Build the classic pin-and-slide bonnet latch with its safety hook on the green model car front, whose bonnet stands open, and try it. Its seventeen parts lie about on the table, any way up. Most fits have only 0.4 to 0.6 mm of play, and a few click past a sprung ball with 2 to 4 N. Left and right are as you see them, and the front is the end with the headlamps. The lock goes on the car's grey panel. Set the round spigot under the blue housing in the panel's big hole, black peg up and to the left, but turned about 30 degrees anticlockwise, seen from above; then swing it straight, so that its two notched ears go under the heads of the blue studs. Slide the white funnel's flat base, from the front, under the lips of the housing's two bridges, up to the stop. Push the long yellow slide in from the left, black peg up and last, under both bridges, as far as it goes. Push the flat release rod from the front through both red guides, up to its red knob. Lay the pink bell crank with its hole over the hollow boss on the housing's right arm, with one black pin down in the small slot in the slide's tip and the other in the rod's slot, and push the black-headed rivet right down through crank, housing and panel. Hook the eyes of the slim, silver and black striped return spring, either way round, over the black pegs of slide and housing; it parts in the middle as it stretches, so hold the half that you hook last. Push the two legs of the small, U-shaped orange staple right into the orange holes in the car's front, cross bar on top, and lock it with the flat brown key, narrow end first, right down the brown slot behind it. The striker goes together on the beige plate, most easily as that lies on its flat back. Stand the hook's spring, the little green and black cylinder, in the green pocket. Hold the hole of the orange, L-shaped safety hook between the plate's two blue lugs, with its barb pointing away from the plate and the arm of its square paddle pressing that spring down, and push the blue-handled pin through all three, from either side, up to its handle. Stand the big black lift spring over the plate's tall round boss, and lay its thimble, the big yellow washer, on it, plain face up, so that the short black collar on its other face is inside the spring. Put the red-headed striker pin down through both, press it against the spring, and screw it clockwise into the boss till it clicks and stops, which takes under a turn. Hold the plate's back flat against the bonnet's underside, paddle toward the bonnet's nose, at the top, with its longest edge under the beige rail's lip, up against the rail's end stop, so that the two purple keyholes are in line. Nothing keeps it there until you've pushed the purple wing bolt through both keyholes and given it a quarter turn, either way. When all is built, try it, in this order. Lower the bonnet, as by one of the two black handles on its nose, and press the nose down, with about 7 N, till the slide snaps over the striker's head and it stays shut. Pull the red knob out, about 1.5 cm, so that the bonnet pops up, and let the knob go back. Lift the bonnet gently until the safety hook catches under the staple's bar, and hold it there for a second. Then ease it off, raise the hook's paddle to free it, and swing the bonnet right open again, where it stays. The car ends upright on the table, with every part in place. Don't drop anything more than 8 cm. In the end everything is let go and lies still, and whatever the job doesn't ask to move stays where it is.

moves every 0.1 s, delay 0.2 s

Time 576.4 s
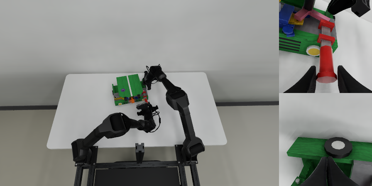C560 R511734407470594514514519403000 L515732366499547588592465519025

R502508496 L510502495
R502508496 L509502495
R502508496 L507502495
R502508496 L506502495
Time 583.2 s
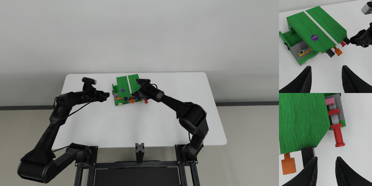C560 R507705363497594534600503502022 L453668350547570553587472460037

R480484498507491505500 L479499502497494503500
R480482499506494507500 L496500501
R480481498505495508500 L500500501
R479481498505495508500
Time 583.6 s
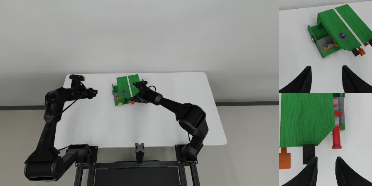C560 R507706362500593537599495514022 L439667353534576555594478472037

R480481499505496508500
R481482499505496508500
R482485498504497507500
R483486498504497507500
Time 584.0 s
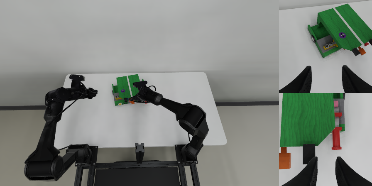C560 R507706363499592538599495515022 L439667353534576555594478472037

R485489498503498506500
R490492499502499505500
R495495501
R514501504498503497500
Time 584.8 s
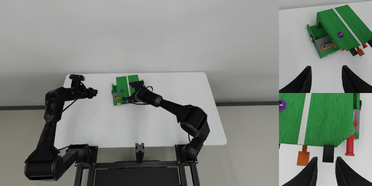C560 R498701361488590542598504520022 L439667353534576555594478473037

R504501501
hold
hold
hold
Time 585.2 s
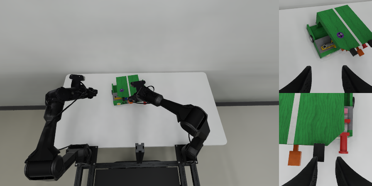C560 R501702362491591540598502518022 L439667353534576555594478473037

hold
R496505502501500500500
R494509503501501500500
R492511503
R492510502
R491509502500502501500
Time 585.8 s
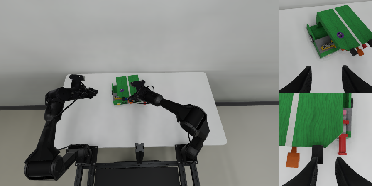C560 R501703362492591541598500518022 L439667353534576555594478473037

R491509502
R490511501
R491512501500501501500
R491512500
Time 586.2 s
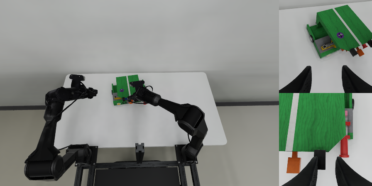C560 R500704364493590542599501516022 L439667353534576555594478473037

R493510500
R494508499
R495507499
R495507498
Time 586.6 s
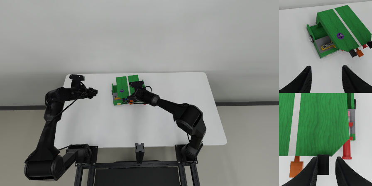C560 R499706364493590543599501515022 L439667353534576555594478473037

R496507498499501500477
R496507498499501500477
R497506498499500500490
R499504499
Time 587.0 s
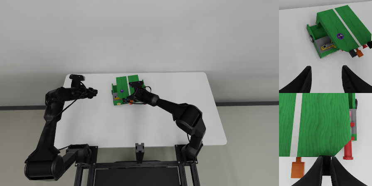C560 R498706364493590543599501515005 L439667353534576555594478473037

R499503499
R499503499
R500502499
R500502499
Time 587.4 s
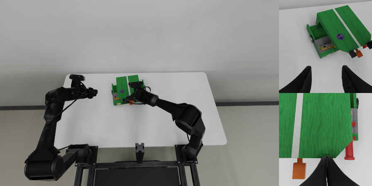C560 R498707364493590543599501514000 L439667353534576555594478473037

R500502499
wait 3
R501498497
R501494495
R501491494
R502488493
R503484492500501500526
R503480491500501500526
R503482494500501500517
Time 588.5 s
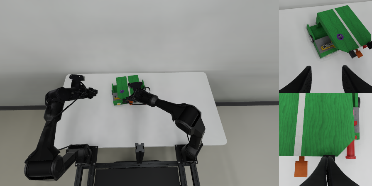C560 R497707363492590542599501515004 L439667353534576555594478473037

R503485497
R502486501
R501485502502500502500
R501485502502500502500
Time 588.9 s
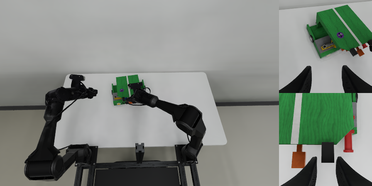C560 R498706361495591540599499514024 L439667353534576555594478473037

R501485502502500502500
R501488502
R501493501
R500497500
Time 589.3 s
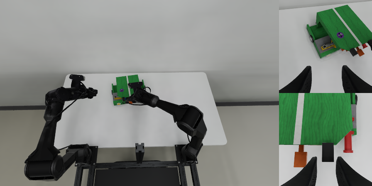C560 R498703361493591541599500515024 L439667353534576555594478473037

hold
hold
hold
R500505502
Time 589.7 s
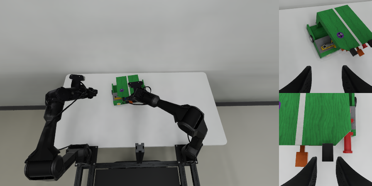C560 R498702361493591542599501515024 L439667353534576555594478473037

R500509504
R499511506
R500511505
R501513505
R501515505
R501517506
R502518506
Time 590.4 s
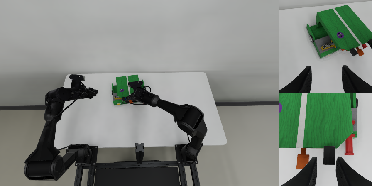C560 R497702362492590542599502515024 L439667353534576555594478473037

R502517505
R502514504
R503511503
R503510502
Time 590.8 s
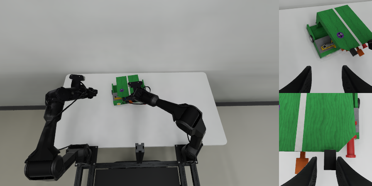C560 R497705363491590542599502515024 L439667353534576555594477473037

R503510502
R503510502500501499476
R503508502500501499476
R500505502501500500485
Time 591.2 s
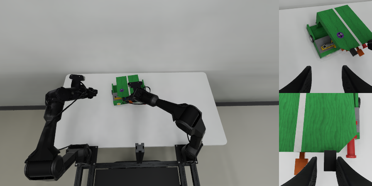C560 R497706363492590542599502515020 L439667353534576555594477473037

R500504502501500500485
R500504502500501500485
R500503502
R500503502
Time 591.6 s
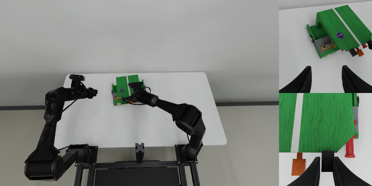C560 R497706363493590542599501515016 L439667353534576555594477473037

R500503502
R500503502
R500503502
R500503502
R500503502
R500503502
R500503502
R500503502
R500503502
R500503502
R500503502
R500501503
R499498504
R499496505
R499495506
R499493507
R499491508
R499490508
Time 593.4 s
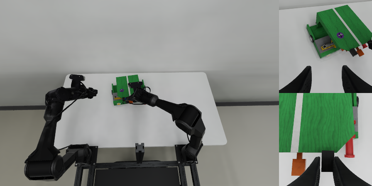C560 R497706363493591542599501515016 L439667353534576555594477473037

R499489509
R499490508
R499491508
R499491508
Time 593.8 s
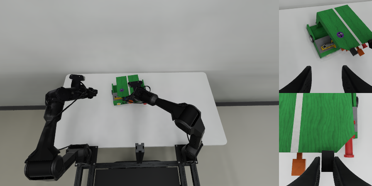C560 R497705364494591540599500515016 L439667353534576555594477473037

R499492508
R499492508
R499492508
R499492507
R499493507
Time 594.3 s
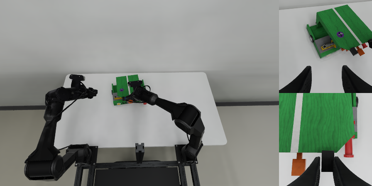C560 R497705364494591540599500515016 L439667353534576555594477473037

R499493507
R499493507
R499493506
R499493506
R499494506
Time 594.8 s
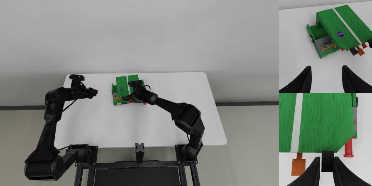C560 R497705364494592540599500515016 L439667353534576555594477473037

R499494506
R499494506
R499494506
R499494506
R499494506
R499494506
R499494506
R499493507
R499491508
R499490508
R499489509503500501490
R499490509503500502490
R499491508503500502490
R499491508503500502490
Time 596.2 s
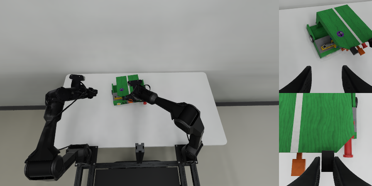C560 R497704364495592539599500515016 L439667353534576555594477473037

R499491508503500502490
R499491508503500502490
R499492508503500502490
R499492508504500502490
R499492508504500502490
R499492508503500502490
R499492507503500502490
R499492508504500502490
R499492508504500502490
R499492508503500502490
R499492508503500502490
R499492508504500502490
R499491508504500502490
R499489509503500502490
R499488510503500502490
R498487510504500502490
R499488510504500502490
R499488509504500502490
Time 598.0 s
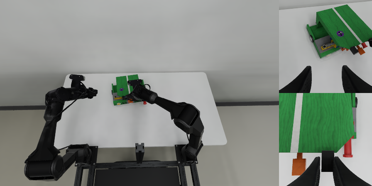C560 R497704364495592538599499514016 L439667353534576555594477473037

R499488509504500502490
R499488509504500502490
R499488509504500502490
R499488509504500502490
R499488509504500502490
R499488509504500502490
R499488509504500502490
R499488509504500502490
R499488508504500502490
R500488508504500502490
R500488508504500502490
R499488508504500502490
R499488508504500502490
R499488508504500502490
R500488508504500502490
R500488508504500502490
R499488508504500502490
R500488509504500502490
R500488508504500502490
R499488508504500502490
R499488508504500502490
R500488509504500502490
R500488508504500502490
R500492506504500502490
R500495504504500502490
R500498503504500502490
R500501501504500502490
R500504500504500502490
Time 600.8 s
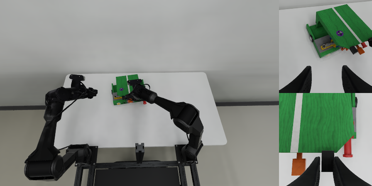C560 R497704365495592539599499514016 L439667353534576555594477473037

R500506498503500502490
R500507497502499502490
R500509497
R500507497
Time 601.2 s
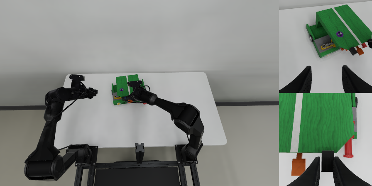C560 R497705364495591541599500514016 L439667353534576555594477473037

R500506498
R500505499501500501514
R500504499500500501511
R500504499500500501507
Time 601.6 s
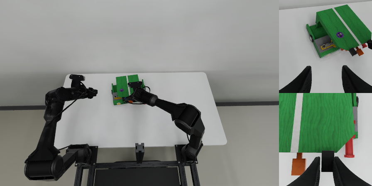C560 R497706364494591542599500514017 L439667353534576555594477473037

R502504493
R502504491
R501502493
R501496492
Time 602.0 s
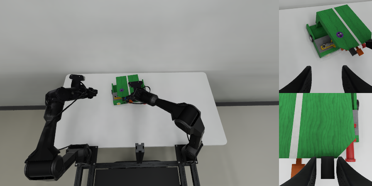C560 R497707365492590544599502514025 L439667353534576555594477473037

R501491491
R502484489
R502478488
R497476487504500501500
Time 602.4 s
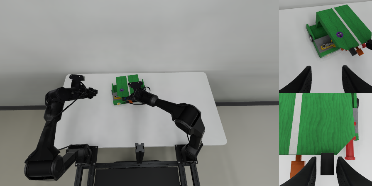C560 R497707364493590543599501514025 L439667353534576555594477473037

R492474486510500502500
R484481486518500504500
R481489486523501504500
R478506488525501505500
